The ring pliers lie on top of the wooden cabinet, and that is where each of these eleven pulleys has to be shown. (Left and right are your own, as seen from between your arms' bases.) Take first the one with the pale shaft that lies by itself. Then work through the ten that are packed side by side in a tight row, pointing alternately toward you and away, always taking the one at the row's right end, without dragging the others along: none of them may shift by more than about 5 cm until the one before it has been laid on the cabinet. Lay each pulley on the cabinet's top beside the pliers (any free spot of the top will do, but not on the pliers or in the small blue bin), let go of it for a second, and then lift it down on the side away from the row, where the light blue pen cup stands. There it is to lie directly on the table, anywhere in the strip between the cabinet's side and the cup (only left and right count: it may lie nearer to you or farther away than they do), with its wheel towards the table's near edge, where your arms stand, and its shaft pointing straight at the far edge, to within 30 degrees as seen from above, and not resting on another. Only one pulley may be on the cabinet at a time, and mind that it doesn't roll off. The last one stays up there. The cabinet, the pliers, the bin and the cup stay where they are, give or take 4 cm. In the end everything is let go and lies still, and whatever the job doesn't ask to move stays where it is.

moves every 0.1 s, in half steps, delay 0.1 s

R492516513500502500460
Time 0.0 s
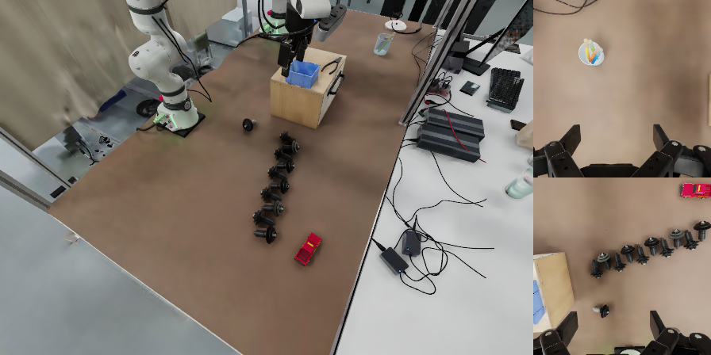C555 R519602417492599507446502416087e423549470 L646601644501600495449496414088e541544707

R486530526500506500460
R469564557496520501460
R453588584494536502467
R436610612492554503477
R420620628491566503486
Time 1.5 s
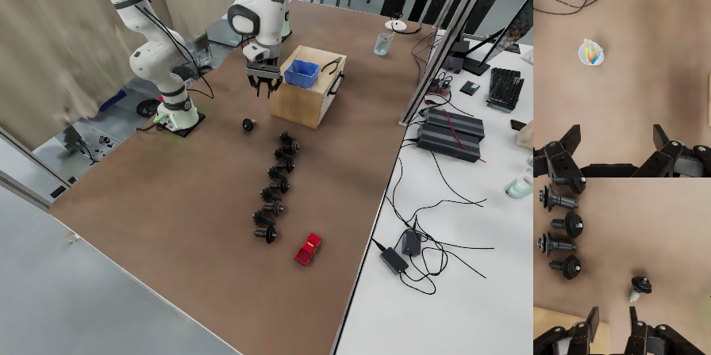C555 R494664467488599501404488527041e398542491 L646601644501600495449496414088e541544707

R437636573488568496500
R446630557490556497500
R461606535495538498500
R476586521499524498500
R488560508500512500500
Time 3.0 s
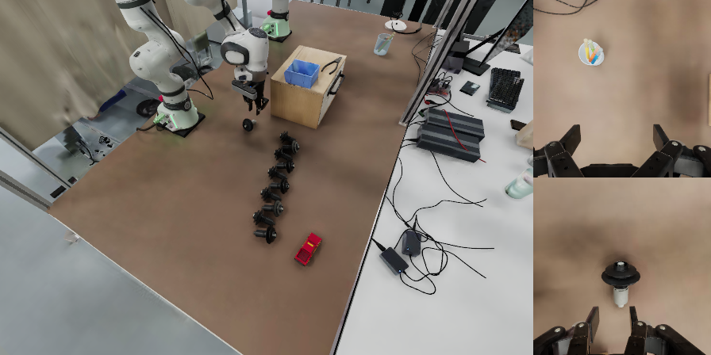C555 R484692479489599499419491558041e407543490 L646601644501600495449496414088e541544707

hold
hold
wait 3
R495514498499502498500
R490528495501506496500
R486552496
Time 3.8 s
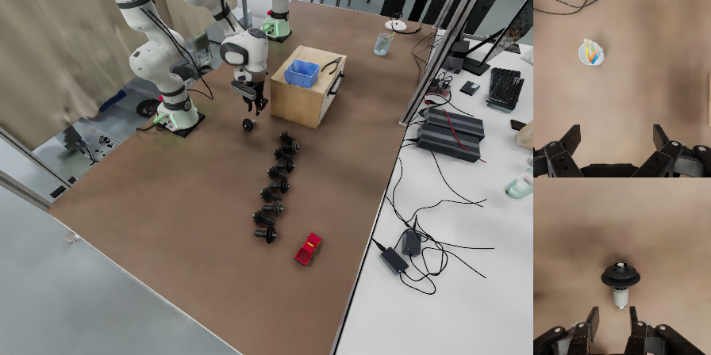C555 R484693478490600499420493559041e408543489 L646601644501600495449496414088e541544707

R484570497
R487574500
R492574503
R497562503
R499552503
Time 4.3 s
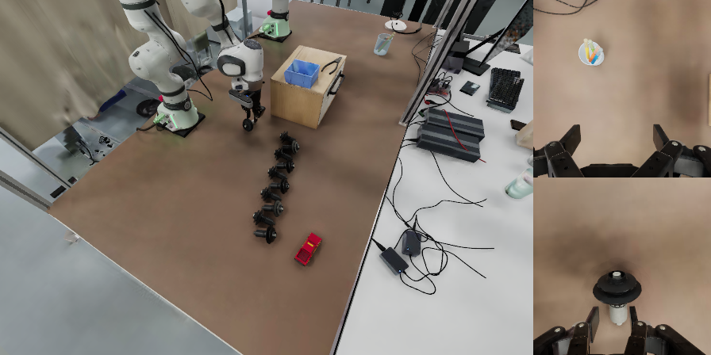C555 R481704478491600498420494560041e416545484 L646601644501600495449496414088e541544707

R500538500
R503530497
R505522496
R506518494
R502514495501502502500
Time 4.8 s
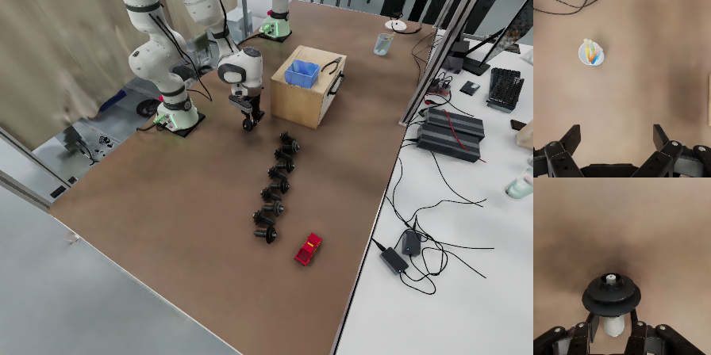C555 R480710479491600499420493560041e422547480 L646601644501600495449496414088e541544707

R500510494499500504500
R501508496
R503506497
R505504496499502504460
R505502496501502502460
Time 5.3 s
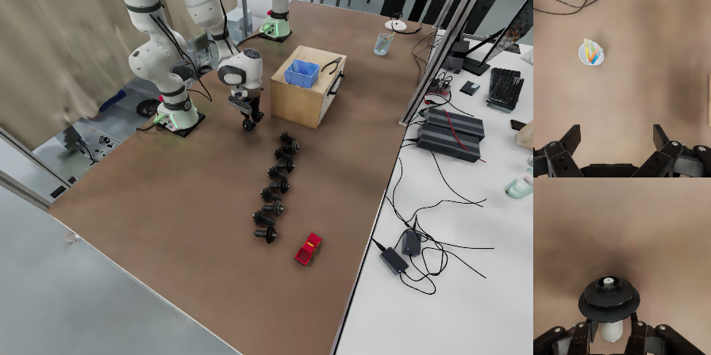C555 R479711478490600499420493560038e423547479 L646601644501600495449496414088e541544707

R507502495501502502462
R505502496501500502471
R505502496501500502472
R505502496501500502473
R505502496501500502473
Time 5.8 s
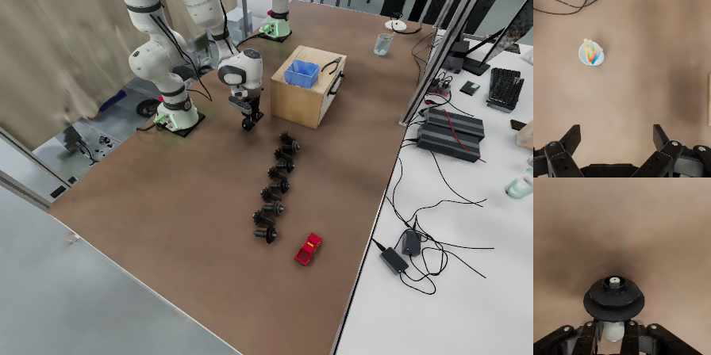C555 R479711478490600499420493560027e422547480 L646601644501600495449496414088e541544707

R505502496
R505502496
R505502496
R505502496
R505480496
R505458496
R510408503501486502490
R511362513502470499490
R520324531501448496490
R525302546502432493490
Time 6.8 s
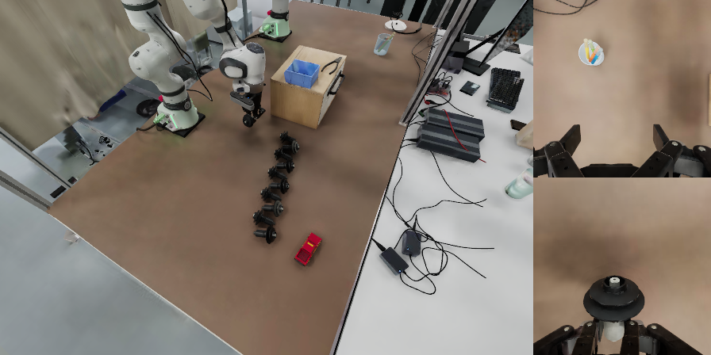C555 R482699479488599500416490553027e412545486 L646601644501600495449496414088e541544707

R533302569503416490490
R540310583505408490490
R548328593506402492490
R555344595509398495490
R564362596508398497490
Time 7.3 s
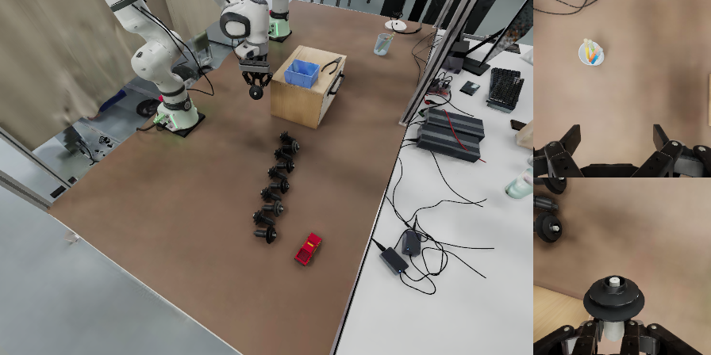C555 R491666493495600494400495500027e390543497 L646601644501600495449496414088e541544707

R570376596508396499490
R579388593506396500490
R587396590503394501490
R602408589501394502490
R612418590499394504490
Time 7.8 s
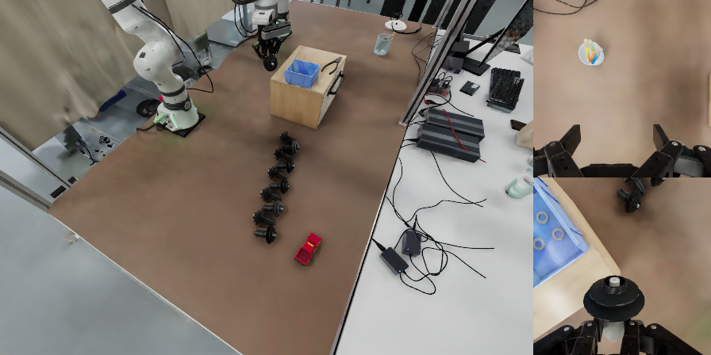C555 R506644510503600494420499441027e391543497 L646601644501600495449496414088e541544707

R627432591498396505490
R639442593498396507490
R655464596496396508490
R668480598496398508490
R674514596496404508490
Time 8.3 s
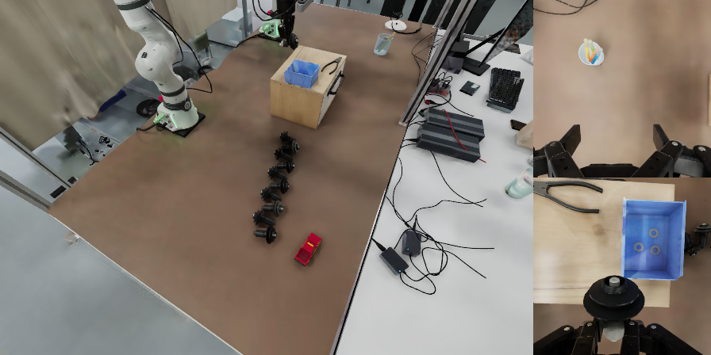C555 R530634525508599492470495405027e412545494 L646601644501600495449496414088e541544707

R677540592496410508490
R654568581496428508490
R629586571498444507490
R587584554500464506490
R556574539502476506490
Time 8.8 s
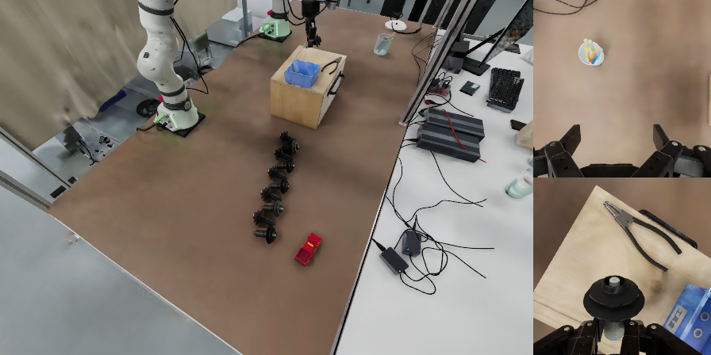C555 R555647537509599492510491401027e439556493 L646601644501600495449496414088e541544707

R533552527503484503490
R521534518502488499490
R513520512501490497490
R508512512501492497490
R506508511501492497490
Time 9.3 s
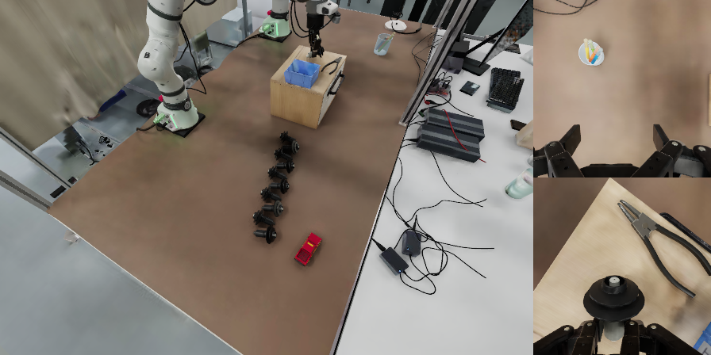C555 R558657539507599493513492401027e448562493 L646601644501600495449496414088e541544707

R503508509499492498490
R503504508499492498490
R503500508499492498490
R503496508501494497490
R502494506501494497490
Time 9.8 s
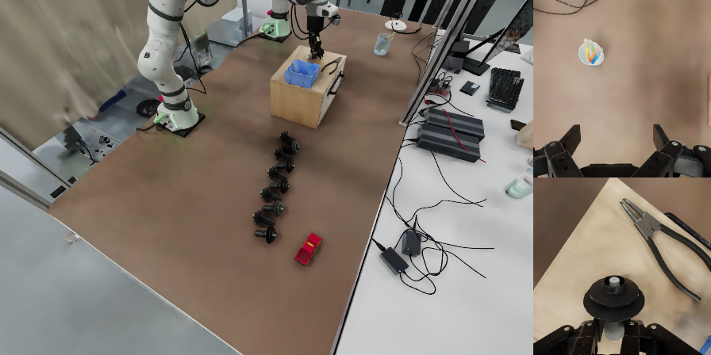C555 R559659539507599493514492401027e449563493 L646601644501600495449496414088e541544707

R502494506501494497490
R500494506499494498490
R499496504500494500490
R499496503
R498496501
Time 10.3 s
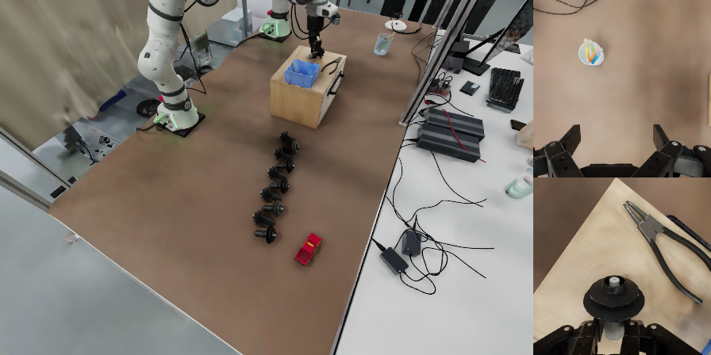C555 R559659540508599493516492402027e449563494 L646601644501600495449496414088e541544707

R500494500
R498494501
R498494501
R498494501
R498496501
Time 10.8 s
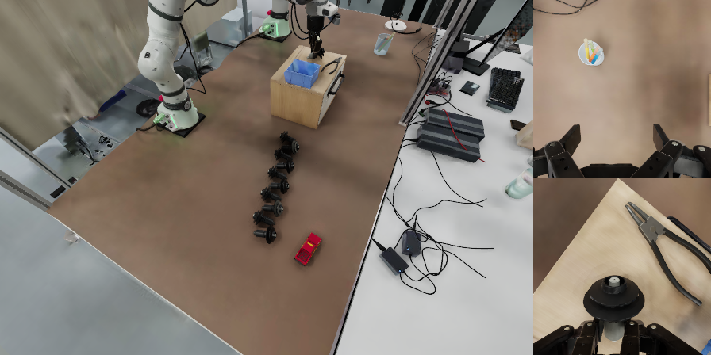C555 R559658540508599493517491402027e448563494 L646601644501600495449496414088e541544707

hold
hold
R496500501
hold
hold
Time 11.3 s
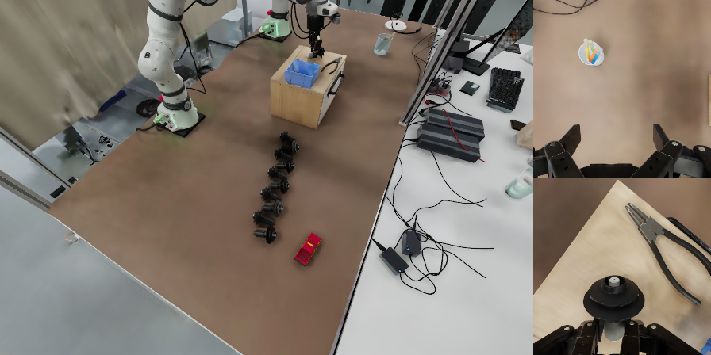C555 R559658540508599493517492402027e448563494 L646601644501600495449496414088e541544707

hold
hold
R497500499500500500521
R497500499500500500521
R497500499500500500521
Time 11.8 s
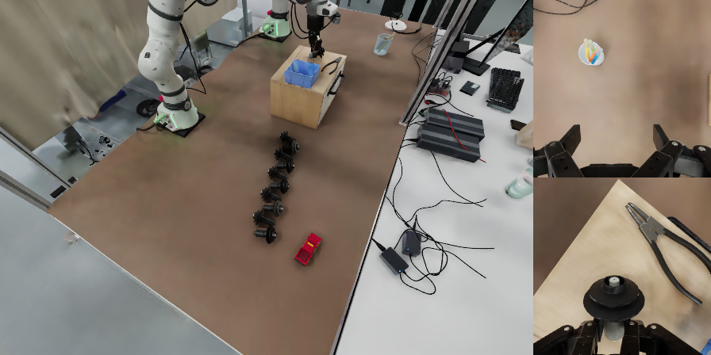C555 R559658540508599493517492402034e448563494 L646601644501600495449496414088e541544707

R497502499500500500513
R497504499500500500505
R497506499
R497506499
R497506499
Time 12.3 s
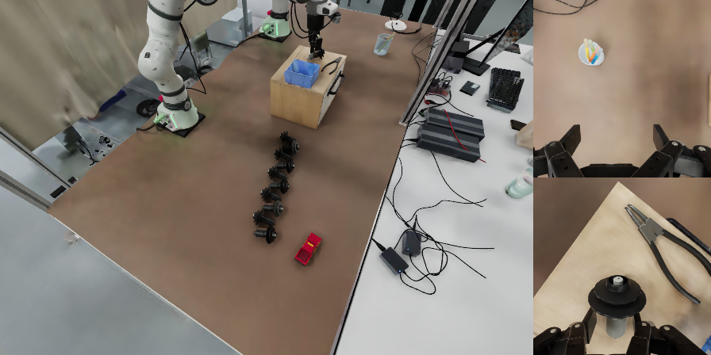C555 R559657540509599493517492402048e448562494 L646601644501600495449496414088e541544707

R497506499
R498506501
hold
hold
R501478502500500500494 L493500492500500500460
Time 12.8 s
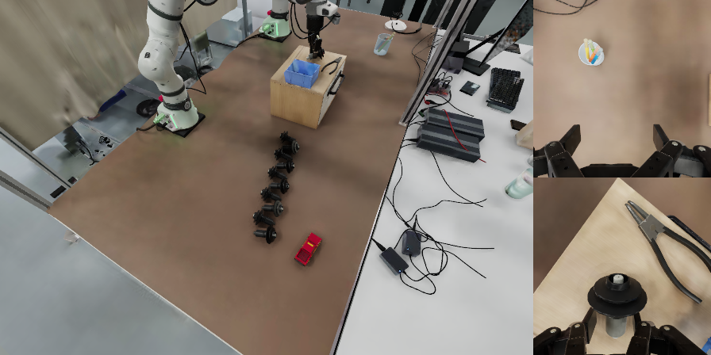C555 R558658540508599493517492402048e448562494 L646601644501600495449496414088e541544707

R499456504500500500494 L486502484500500500460
R494422502 L471504466500506500460
R489394500 L457506450500512500467
R479384471 L440508432501522497477
R469386443501502502500 L430508421501530497487
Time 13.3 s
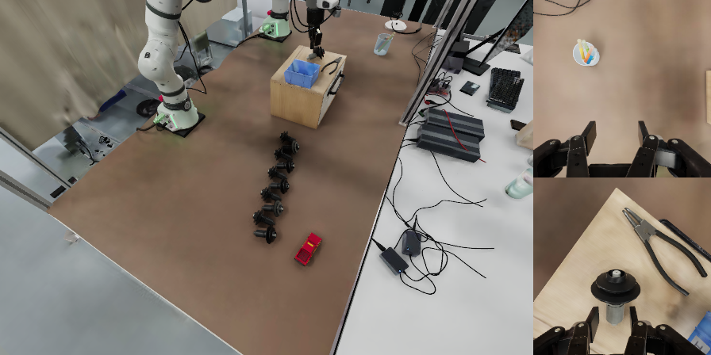C555 R557647539509599493517492402041e443559493 L641602638500600495444496417045e541544706

R458408394501504502500 L422506417501540496500
R448428357501506502500 L421506415501548496500
R438456329501508502500 L422506417500554494500
R428476320501510502500 L423508419500558494500
R426490320501510502500 L425508420500562494500
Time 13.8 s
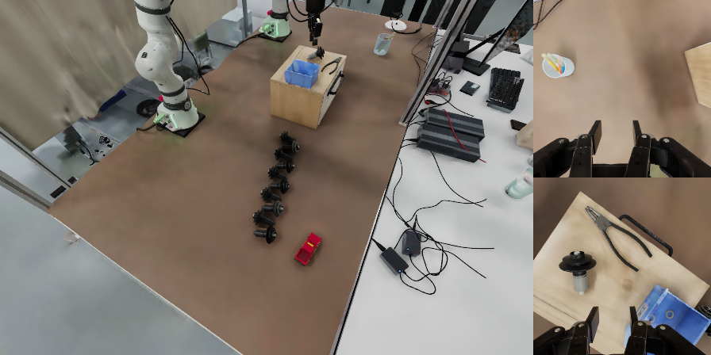C555 R551633515507600494513494401041e431551489 L626604620499600496423497437042e538544704

R428500326500508500500 L426508422501564496500
R431508329501508497500 L430508423502566495500
R436512332501510497500 L434510421502566495500
R437518333501510497500 L440512421502566493500
R441520334501510497500 L446512419502566493500
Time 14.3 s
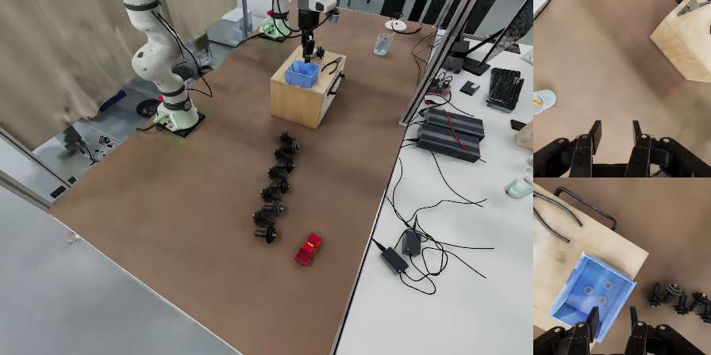C555 R539634480505600495505495400041e418545485 L610606605499600496404498473042e537544701

R445524337501510497500 L449512421502566493500
R447528338501510497500 L451510420502566495500
R450530340502510499500 L452508417502566495500
R452532341502510499500 L454508417501566496500
R457536341502510499500 L453510415501566496500
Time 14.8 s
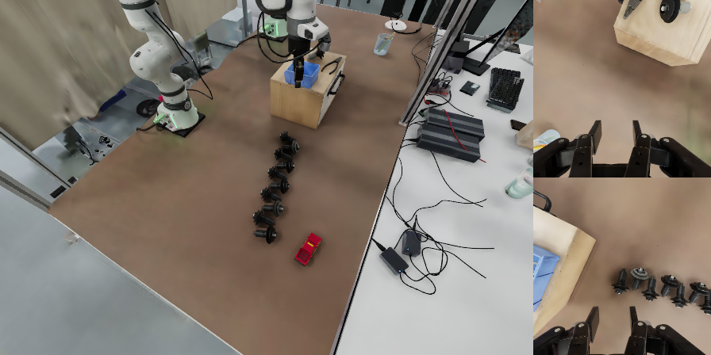C555 R527639446503600496497497400041e413544481 L598608591499600497401499514042e538545696

R459538341502510499500 L453512415501566496500
R465544341502510499500 L452512413502568495500
R469548339502510499500 L452514411502568495500
R473552338502510499500 L449516410503566497500
R476554335503510501500 L449518410501566497500
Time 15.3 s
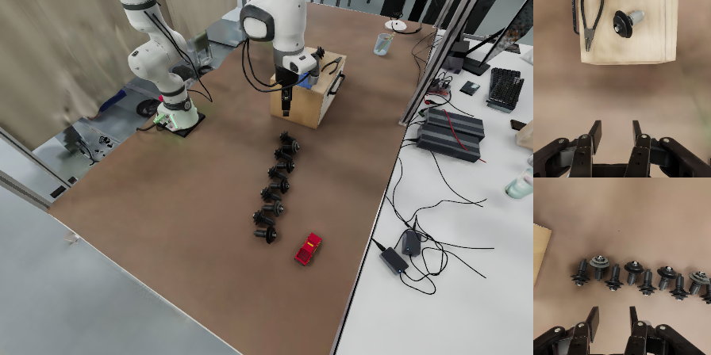C555 R515646415502600497488498401041e415546474 L585612576500600498415501553042e540548688

R481554331503510501500 L447520409501566497500
R486554327503508501500 L444522407501566497500
R489558326503508501500 L443528404501566497500
R489562324503508501500 L442532402503564497500
R491568323502508499500 L442540402504560499500
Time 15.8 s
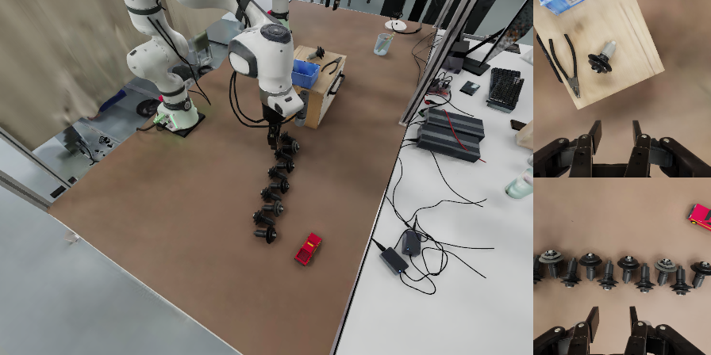C555 R505656384501600499480499402041e421551462 L572617560500600499444501583042e543553677

R490572321502508499500 L443546404504556499500
R491578323500506500500 L448556412504552499500
R491584323501506502500 L452562419504548499500
R493596329 L464564434502538499500
R494608332503504501500 L474562445502528499500
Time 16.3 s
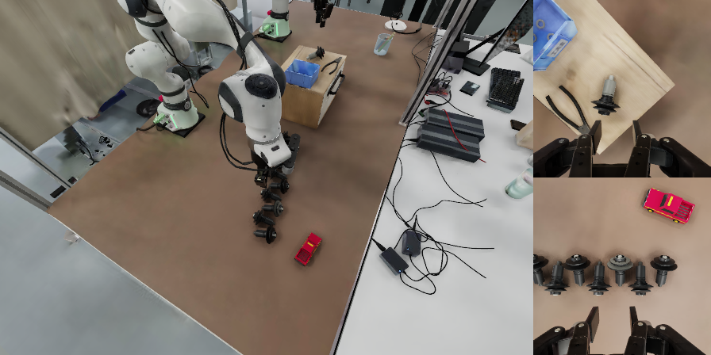C555 R496668354500600499474499403041e428562446 L560629546500600500473500596042e545562665

R498618356 L488554460500518500500
R504622380 L498546469497510499500
R514608419 L503534478497506499500
R522592448 L505524485
R527566469 L506518492
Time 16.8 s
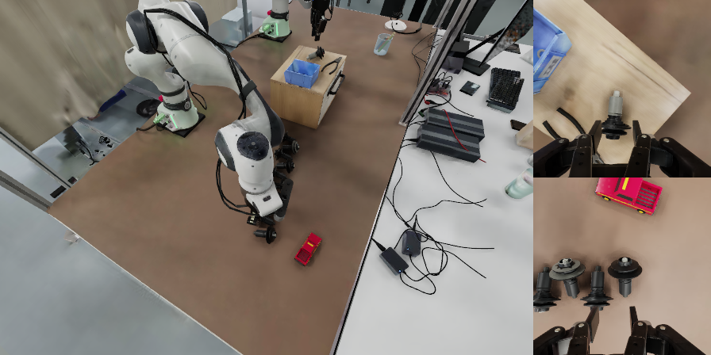C555 R492688335499600501472500404041e433578432 L558638541498600501479499598042e546567660

R527546480 L506514494
R524528483 L507510495499504496500
R523516486 L506506498499504496500
R521512488 L506504498
R520512491 L506502498
